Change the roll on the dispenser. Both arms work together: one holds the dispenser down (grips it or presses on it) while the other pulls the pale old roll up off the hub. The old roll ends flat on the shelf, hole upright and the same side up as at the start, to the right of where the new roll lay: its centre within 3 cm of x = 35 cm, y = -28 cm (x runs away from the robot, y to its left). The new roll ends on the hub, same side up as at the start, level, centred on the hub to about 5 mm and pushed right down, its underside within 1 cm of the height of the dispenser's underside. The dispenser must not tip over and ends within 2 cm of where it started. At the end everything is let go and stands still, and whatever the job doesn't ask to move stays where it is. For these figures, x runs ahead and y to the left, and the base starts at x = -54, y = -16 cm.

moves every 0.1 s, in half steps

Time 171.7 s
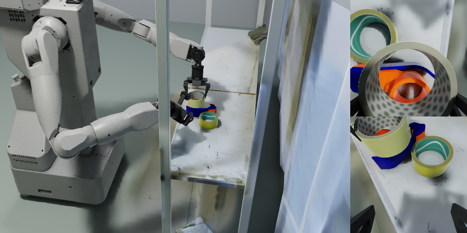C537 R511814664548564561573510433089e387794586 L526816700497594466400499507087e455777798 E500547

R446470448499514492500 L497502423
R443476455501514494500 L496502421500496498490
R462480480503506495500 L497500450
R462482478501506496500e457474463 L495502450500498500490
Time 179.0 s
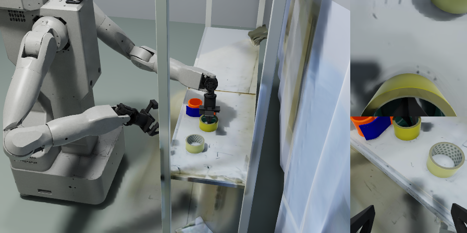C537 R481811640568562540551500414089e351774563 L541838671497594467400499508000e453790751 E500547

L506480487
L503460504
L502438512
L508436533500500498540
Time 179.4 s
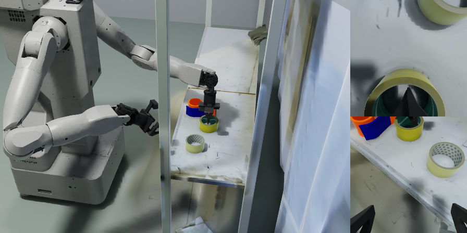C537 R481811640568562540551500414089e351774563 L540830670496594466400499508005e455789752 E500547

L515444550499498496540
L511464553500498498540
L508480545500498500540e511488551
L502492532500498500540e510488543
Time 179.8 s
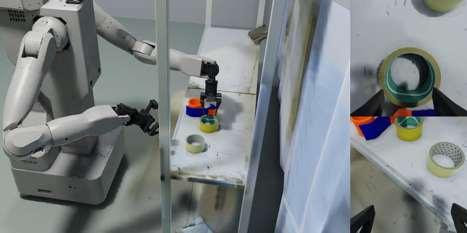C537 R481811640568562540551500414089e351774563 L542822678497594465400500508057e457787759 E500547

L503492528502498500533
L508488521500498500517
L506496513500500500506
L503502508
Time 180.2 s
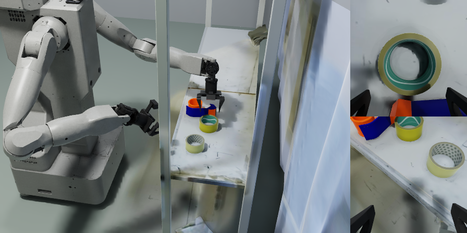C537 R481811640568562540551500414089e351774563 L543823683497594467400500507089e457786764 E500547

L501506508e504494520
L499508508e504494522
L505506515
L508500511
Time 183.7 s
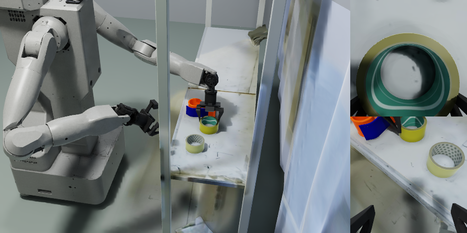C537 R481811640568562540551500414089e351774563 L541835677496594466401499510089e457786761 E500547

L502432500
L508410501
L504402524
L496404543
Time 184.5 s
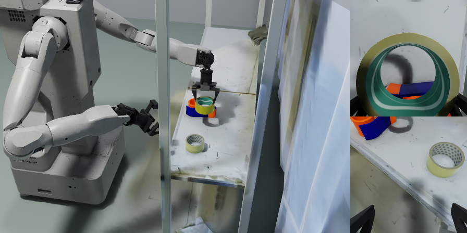C537 R481811640568562540551500414089e351774563 L536815691497594467401501511089e459781780 E500547

L484506556
L475498555
L467496567
L483504556e486488559
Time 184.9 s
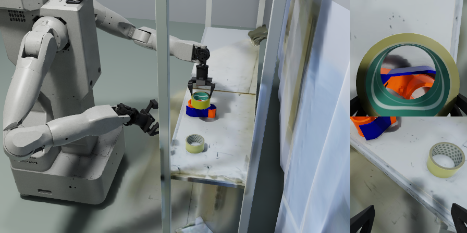C537 R482811640568562540551500414089e351774563 L532814700497594466401501511089e454782790 E500547

L485508551e488484557
L484500548
L485492543
L487498539
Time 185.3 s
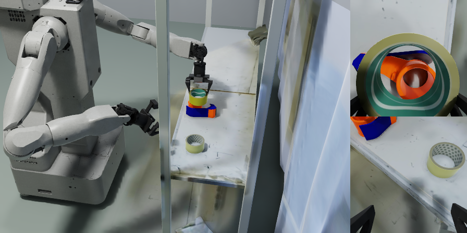C537 R482811640568562540551500414089e351774563 L529814708498594466401501510089e452780799 E500547

L486504533
L487504521e495488527
L492508514e498486523
L498506513
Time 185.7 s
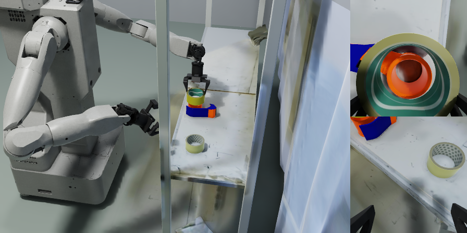C537 R482811640568562540551500414089e351774563 L526817712496594467401500510089e450779804 E500547

L502504514
L498506513
L494510511
L494512511
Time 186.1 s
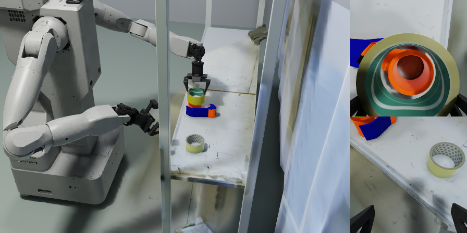C537 R482811640568562540551500414089e351774563 L527818714497594467400501510089e449779805 E500547

L495508507
L499502504
L500498502
L500496502
L500496502
hold
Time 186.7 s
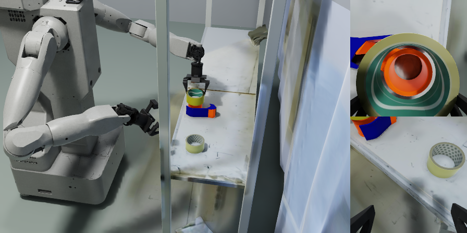C537 R482811640568562540551500414089e351774563 L526819714497594467400500510089e448779805 E500547

hold
hold
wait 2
L498502502495500497490
L497504505493500493490
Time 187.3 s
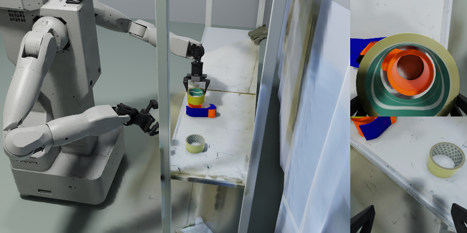C537 R482811640568562540551500414089e351774563 L527817714499593464401503510089e448780806 E500547

L492508510493500493490
L488514510493500493490
L487512508490500492490
L489510508490500492490
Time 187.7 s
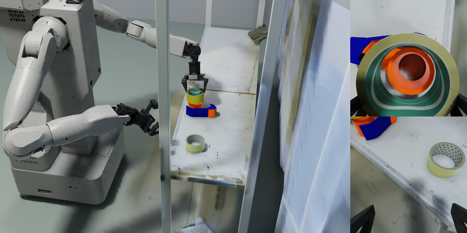C537 R482811640568562540551500414089e351774563 L526818716506591458401510509089e442782810 E500547

L490510510493502493490
L489510508493502493490
L491516506493500495490
L493520505495500495490
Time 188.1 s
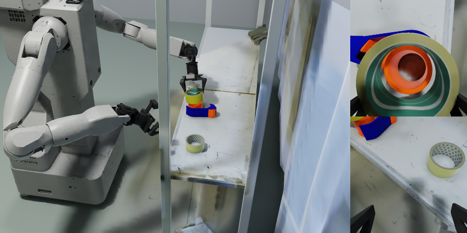C537 R482811640568562540551500414089e351774563 L525820717510588453402516509089e438784812 E500547

L500522498500500500490
L505516493
L509504492
L512498490505500503490
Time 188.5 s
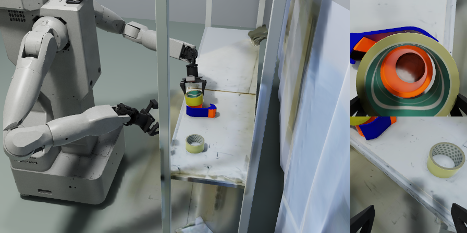C537 R482811640568562540551500414089e351774563 L524823717508588454401514509089e438785812 E500547

L510500490507500505490
L513496492507498505490
L507500495507500507490
L506498497510500508490
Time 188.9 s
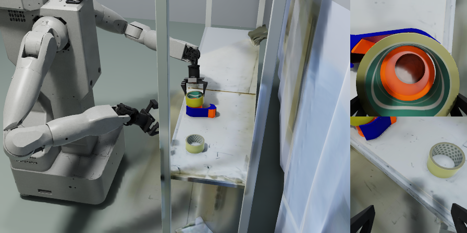C537 R482811640568562540551500414089e351774563 L525824716503591458401508510089e441784809 E500547

L506498497509500506490
L508498497509500506490
L506502497507500507490
L506506497507500507490
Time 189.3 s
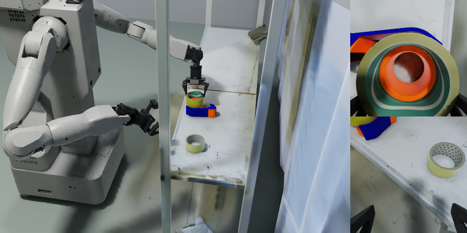C537 R482811640568562540551500414089e351774563 L526824716498593463401502511089e445782807 E500547

L502510498507498507490
L504504497505498503490
L504500497
hold
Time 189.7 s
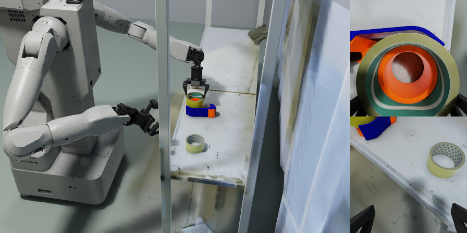C537 R482811640568562540551500414089e351774563 L526826716496594465401500510089e446782805 E500547

hold
hold
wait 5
L500518500
L500530500
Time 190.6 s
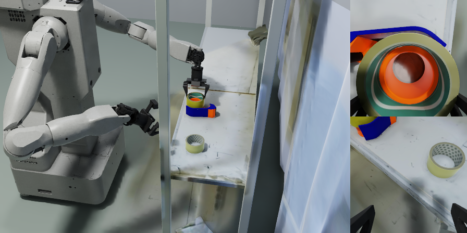C537 R482811640568562540551500414089e351774563 L526826716496594465400500510089e446782805 E500547

L498528498
L494528499
L496526501
L498524500
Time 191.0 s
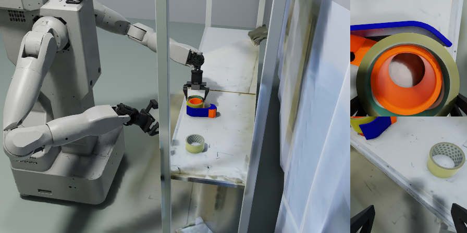C537 R482811640568562540551500414089e351774563 L526831716496594466400500510089e445783804 E500547

L498522498
L498516498
L498516500
L498516500
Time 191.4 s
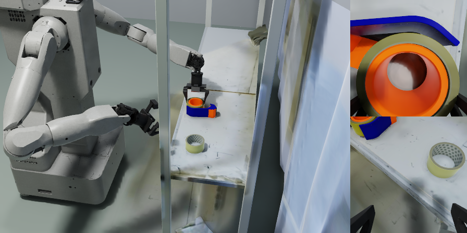C537 R482811640568562540551500414089e351774563 L526834716496594466400499510089e445784804 E500547

L498518500
L496512499
L496506499
L498504500
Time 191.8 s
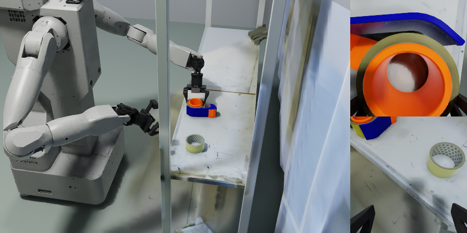C537 R482811640568562540551500414089e351774563 L526835716496594466400500510089e445785803 E500547

L498504500
L498504500
hold
L498502500500500500514
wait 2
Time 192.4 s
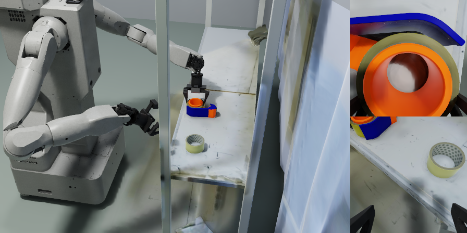C537 R482811640568562540551500414089e351774563 L526835716497594465400500510089e445785803 E500547

hold
hold
L503500518
L508498535
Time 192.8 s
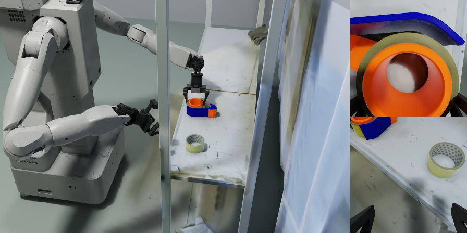C537 R482811640568562540551500414089e351774563 L526836716497594465401500510089e444785804 E500547

L510474543
L513448549
L511424541
L513406530
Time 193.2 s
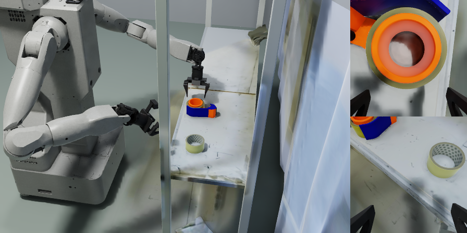C537 R482811640568562540551500414089e351774563 L527827724496594466401499510089e444781809 E500547

L512416520
L509434519
L504466511
L501488506
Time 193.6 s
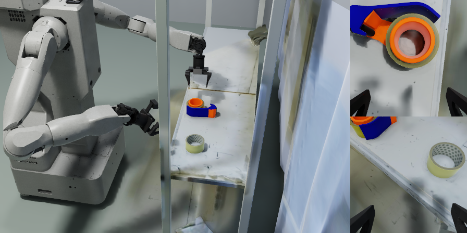C537 R482811640568562540551500414089e351774563 L529815727498594466401502510089e446776813 E500547

hold
hold
hold
hold
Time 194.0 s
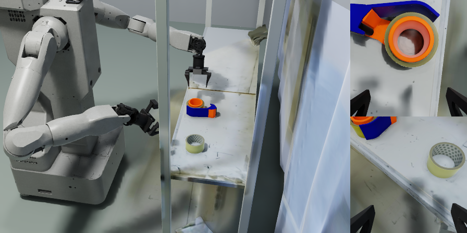C537 R482811640568562540551500414089e351774563 L529815728498594466400501510089e446776813 E500547

hold
hold
hold
hold
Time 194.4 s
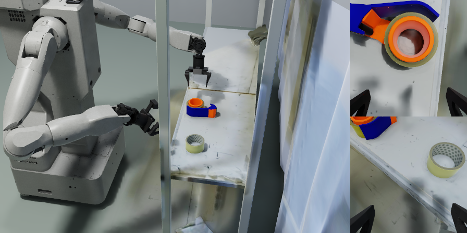C537 R482811640568562540551500414089e351774563 L529815728497594466400501510089e446776813 E500547

hold
hold
hold
hold
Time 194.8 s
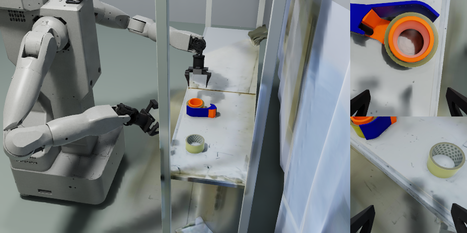C537 R482811640568562540551500414089e351774563 L529815728497594466400501510089e446776813 E500547

hold
hold
hold
hold
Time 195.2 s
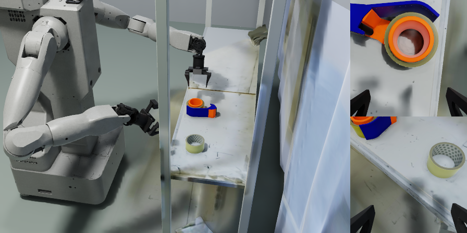C537 R482811640568562540551500414089e351774563 L529815728497594466400501510089e446776813 E500547

done
